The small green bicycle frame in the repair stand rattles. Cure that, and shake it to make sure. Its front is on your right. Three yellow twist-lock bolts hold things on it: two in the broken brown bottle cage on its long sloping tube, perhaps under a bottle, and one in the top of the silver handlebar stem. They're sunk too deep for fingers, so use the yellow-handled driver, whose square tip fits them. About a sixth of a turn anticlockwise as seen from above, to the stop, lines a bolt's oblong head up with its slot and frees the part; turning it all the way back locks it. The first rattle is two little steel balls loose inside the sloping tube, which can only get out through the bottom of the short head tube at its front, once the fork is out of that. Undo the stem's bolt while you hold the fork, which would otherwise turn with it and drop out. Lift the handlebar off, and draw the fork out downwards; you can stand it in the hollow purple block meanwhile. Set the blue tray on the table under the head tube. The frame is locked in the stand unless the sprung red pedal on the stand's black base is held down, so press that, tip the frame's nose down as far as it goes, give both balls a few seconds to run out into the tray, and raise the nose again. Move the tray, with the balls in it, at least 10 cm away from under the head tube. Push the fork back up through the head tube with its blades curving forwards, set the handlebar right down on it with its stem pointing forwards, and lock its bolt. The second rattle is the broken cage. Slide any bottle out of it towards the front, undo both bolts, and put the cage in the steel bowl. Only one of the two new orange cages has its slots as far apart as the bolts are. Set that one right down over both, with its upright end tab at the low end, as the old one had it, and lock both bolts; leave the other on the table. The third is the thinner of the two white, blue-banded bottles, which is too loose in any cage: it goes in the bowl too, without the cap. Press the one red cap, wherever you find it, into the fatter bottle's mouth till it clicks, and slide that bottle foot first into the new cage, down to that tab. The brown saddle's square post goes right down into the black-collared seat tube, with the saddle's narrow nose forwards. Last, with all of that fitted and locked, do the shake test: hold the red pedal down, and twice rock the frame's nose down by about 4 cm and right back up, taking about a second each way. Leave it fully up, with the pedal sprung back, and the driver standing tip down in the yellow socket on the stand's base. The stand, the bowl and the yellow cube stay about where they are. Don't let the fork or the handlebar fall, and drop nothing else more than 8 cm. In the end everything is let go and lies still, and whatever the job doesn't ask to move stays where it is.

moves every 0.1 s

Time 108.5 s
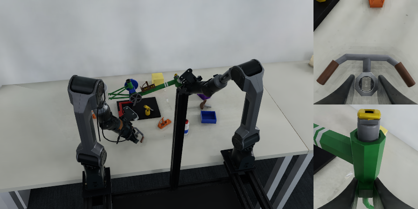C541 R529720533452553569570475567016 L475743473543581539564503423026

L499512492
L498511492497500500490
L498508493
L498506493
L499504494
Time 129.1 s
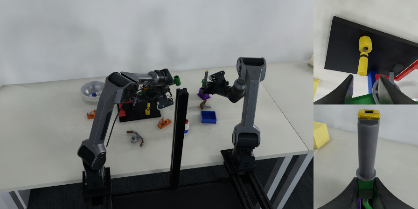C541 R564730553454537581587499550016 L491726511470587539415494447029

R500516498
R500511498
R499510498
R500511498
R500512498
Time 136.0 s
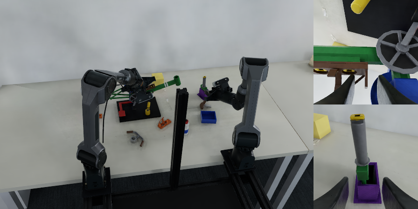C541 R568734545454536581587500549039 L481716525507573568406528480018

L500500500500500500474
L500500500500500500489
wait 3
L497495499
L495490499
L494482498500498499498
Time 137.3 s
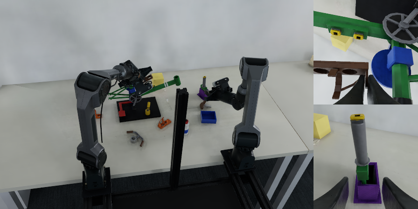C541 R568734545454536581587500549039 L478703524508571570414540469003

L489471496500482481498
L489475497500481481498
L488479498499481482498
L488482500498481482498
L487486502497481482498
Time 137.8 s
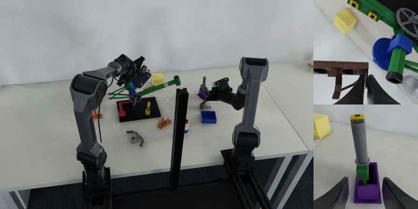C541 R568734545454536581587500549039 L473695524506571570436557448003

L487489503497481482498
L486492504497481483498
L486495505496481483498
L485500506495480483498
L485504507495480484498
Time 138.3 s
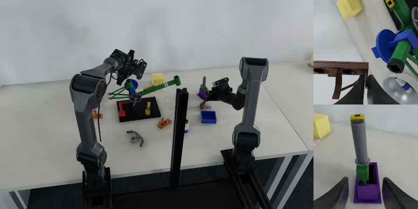C541 R568734545454536581587500549039 L466693526503574568466565431003

L484508509494480484498
L484509510494480485498
L484510510494480485498
L484512510493480485498
L483513510493480485498
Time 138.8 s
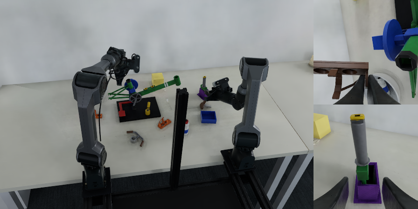C541 R568734545454536581587500549039 L459698531499579561500561421003

L482515510493480485498
L482516510494480485498
L482517510494479485498
L481517510494479485498
L481518510494479486498
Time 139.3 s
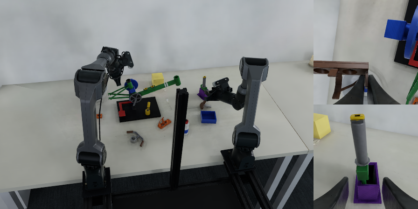C541 R568734545454536581587500549039 L450705535498585553534551421003

L481518510494480486498
L481519509494480486498
L480519509494479486498
L480520508494479486498
L480520507494479486498
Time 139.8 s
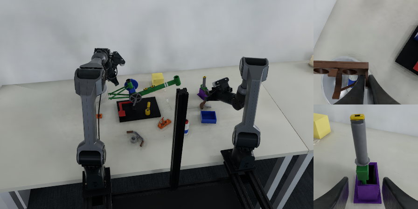C541 R568734545454536581587500549039 L441715539499590545563535431003

L480519507494479486498
L481519506494479486498
L481518506494479486498
L481518505495479486498
L481518505495479486498
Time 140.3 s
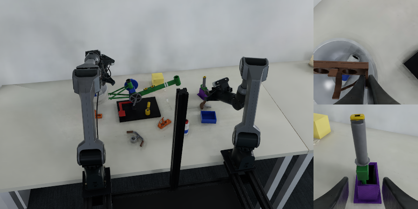C541 R568734545454536581587500549039 L432723541502593537584519449003

L482520504496479486498
L484520504496481487498
L489515503497486490498
L495513502499491494498
L499512502500495496498
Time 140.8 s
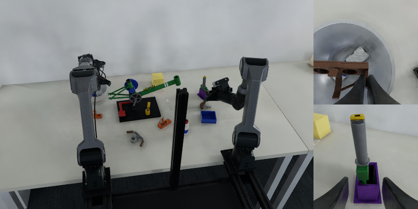C541 R568734545454536581587500549039 L425732542507594533595503470003

L501511502501497497498
L501512502500498498498
L500512501
L500510501500498498498
L499509501
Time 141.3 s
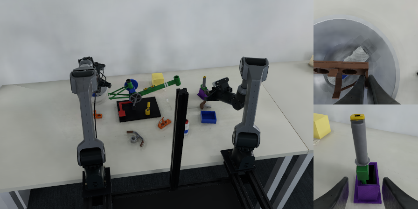C541 R568734545454536581587500549039 L425736543508594532596501472003

L499509501
L500508500
L501505500
L501503500
hold
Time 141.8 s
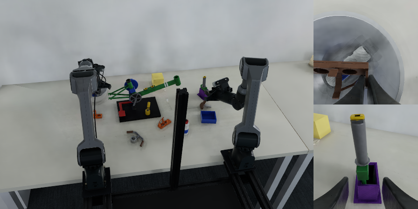C541 R568734545454536581587500549039 L425738543508594532596501473003

hold
hold
hold
hold
hold
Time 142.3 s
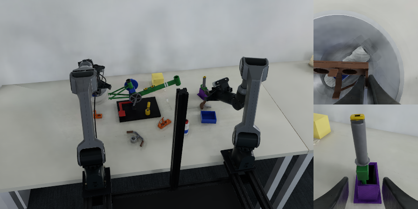C541 R568734545454536581587500549039 L425739543509594532596500473003

hold
hold
L500499500500500500517
L500499500500500500517
L500499500500500500511
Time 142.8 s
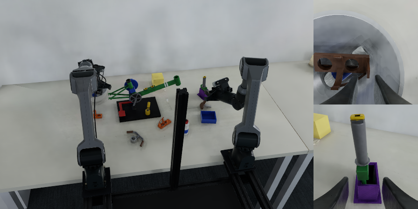C541 R568734545454536581587500549039 L425739543509594532596500473018

hold
hold
hold
L500484500
L499469499501499500500
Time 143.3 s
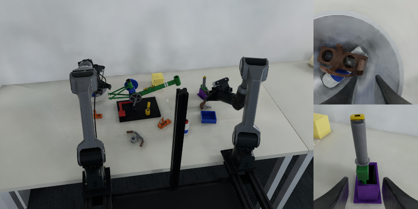C541 R568734545454536581587500549039 L425738542509594532596500473018

L488461487502494504500
L476459475504489507500
L469472467504486509500
L466486466505485510500
L470493471505487509500
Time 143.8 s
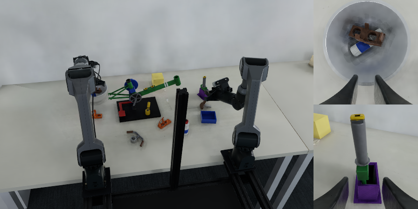C541 R568734545454536581587500549039 L416726532496593537599510488018

L471498472507487509500
L471500472509487509500
L474501476508489509500
L477509478511490507500
L480515478514491505500
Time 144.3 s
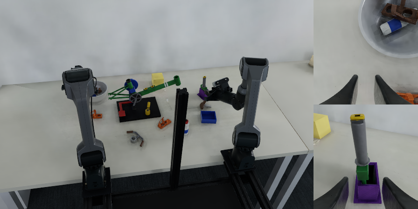C541 R568734545454536581587500549039 L406728519479587544598521506018

L484516481514493504500
L499517482514497498500
L511517484514500494500
L516516485513502492500
L517510487510502492500
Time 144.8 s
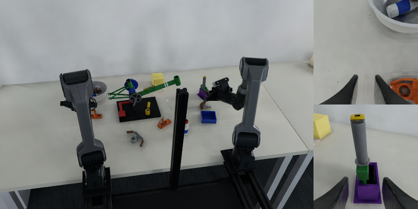C541 R568734545454536581587500549039 L407737510480580556598515514018

L518504489508502491500
L517501491506502493500
L514500493504502494500
L511500494503501495500
L510500495503501496500
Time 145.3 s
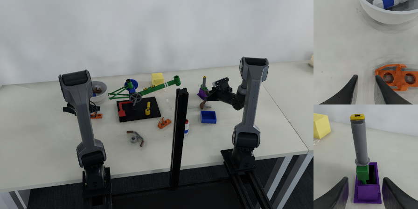C541 R568734545454536581587500549039 L412739506488578561599506512018

L509500495503501496500
L509500495502501497500
L508500496502501497500
L508500496502502497500
L506499498502501498500
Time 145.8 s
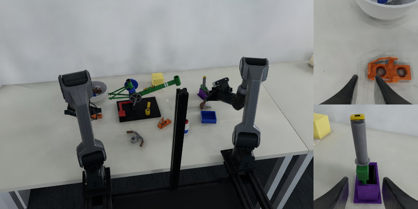C541 R568734545454536581587500549039 L415740504492577563599502511018

L504498500
L502498501
L502498501
L502498501
L502498501
L502499501
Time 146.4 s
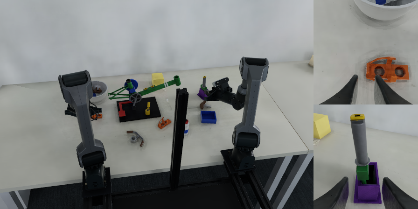C541 R568734545454536581587500549039 L415739504492577564599501511018

hold
hold
hold
L501507506500501500500
L502514513
L501517515500502500500
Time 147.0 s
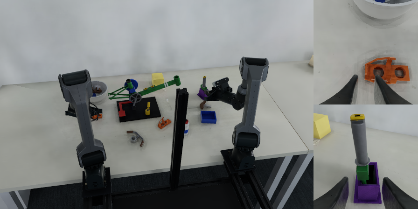C541 R568734545454536581587500549039 L416742505493577564599500511018

L500515517
L499512516
L499511515
L499508511
L500504508
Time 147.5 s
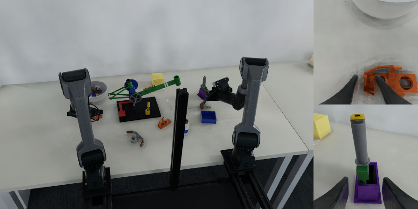C541 R568734545454536581587500549039 L415746509493577564599500511018

L500502506
L500501505
L500501504500501500481
L500501504500501500481
L500501503500501500495
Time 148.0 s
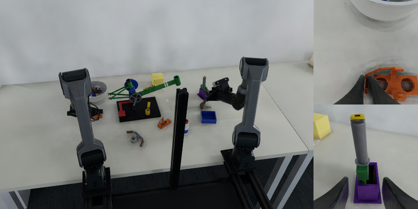C541 R568734545454536581587500549039 L415746510493576564599500510003

L500501502
hold
hold
L501486496499499500498
L501470493499498500498
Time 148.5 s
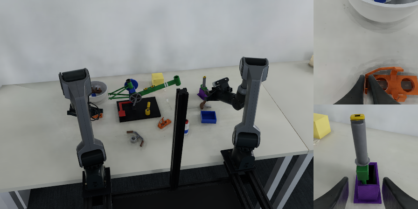C541 R568734545454536581587500549039 L415744510494577564600500510003

L509459477500494498498
L517456463501490496498
L533458466503491494498
L545460476504494494498
L553461492506499493498
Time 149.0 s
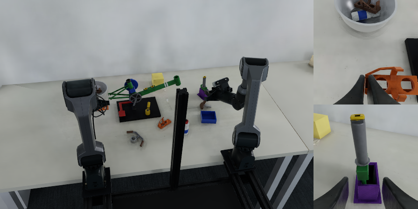C541 R568734545454536581587500549039 L428725502494573568599494516003

L555462501507502493498
L548469505506503493498
L540472508505502494498
L535473510505502494498
L524480507503500495498
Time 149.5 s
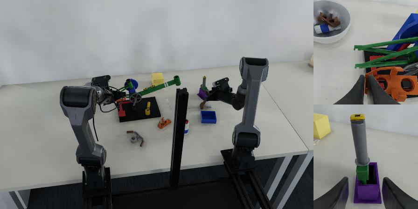C541 R568734545454536581587500549039 L448714505504568574599485508003

L525481507503500495498
L528480508503500495498
L533478510503501494498
L525482508503501495498
L526486509501500496498
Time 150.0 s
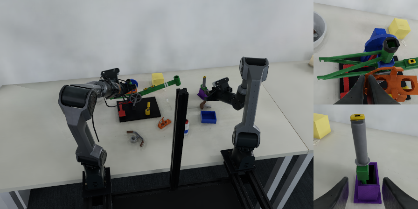C541 R568734545454536581587500549039 L461707509512564576597477504003

L529489511500499495498
L534488514500499494498
L525490511500499496498
L522499516498496496498
L519505520496493496498
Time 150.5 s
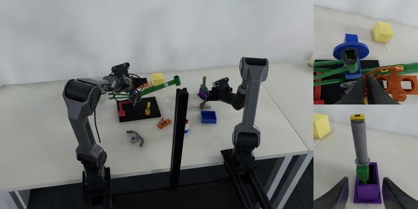C541 R568734545454536581587500549039 L474704515516563576595470505003

L518508522495492495498
L514507519496492496498
L507504512497494498498
L502507508497494498498
L499509506498495500498
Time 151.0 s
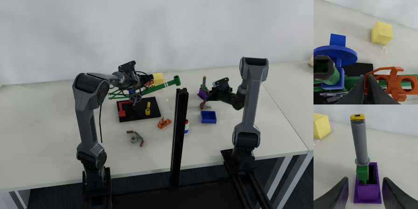C541 R568734545454536581587500549039 L480707522514566574593466513003

L498510505498496500498
L498509505499497500498
L498507505499497501498
L498505505499497500498
L498505505
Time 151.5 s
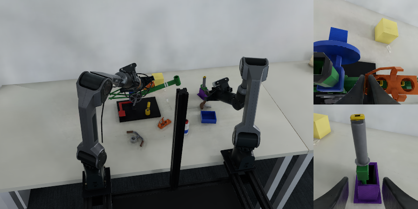C541 R568734545454536581587500549039 L480712523512568572592466517003

L498505504500497501498
L498503503
L497500502
L496498501
L496497501
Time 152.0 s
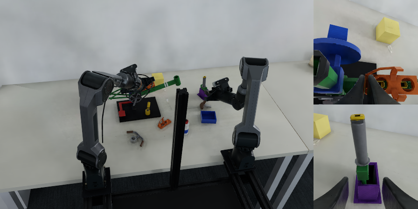C541 R568734545454536581587500549039 L480714524511568572592465518003

L496498501
L496498501
L497498501
L498498501
L499498500
hold
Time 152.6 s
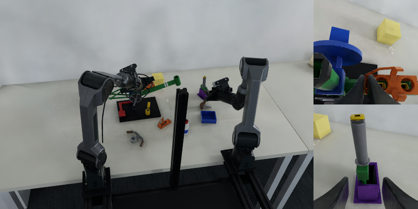C541 R568734545454536581587500549039 L480713524510568573592466519003

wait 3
L500500499
L500500499
L501501498
L501501497499501500498
L501504497
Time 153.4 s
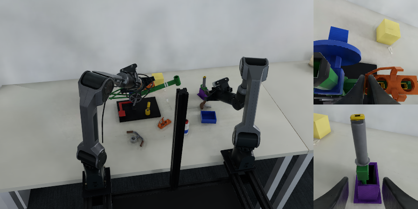C541 R568734545454536581587500549039 L480713524510568573592466518003

L501505498
L501506499498500500498
L501509499
L501508499
L501507500
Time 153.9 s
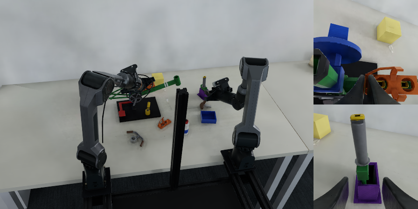C541 R568734545454536581587500549039 L480714524511568572592466519003

L501506500
L501505501
L501505501
L501504501
L501504501
